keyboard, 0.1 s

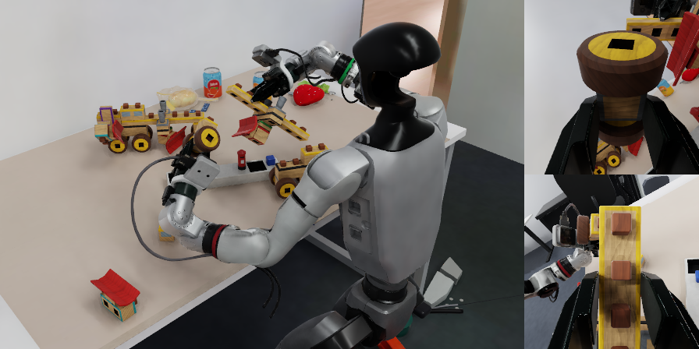R -28 508 1106, -74 25 -63, -49 44 75, 31. L -135 552 971, 19 -43 88, 78 61 13, 31. Camera 754, 0 54 84, 100 1 0

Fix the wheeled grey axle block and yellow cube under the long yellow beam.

R> a2 r1 s7 k1 q1 x14 L> d3 r4 w4 e1 j1 x13
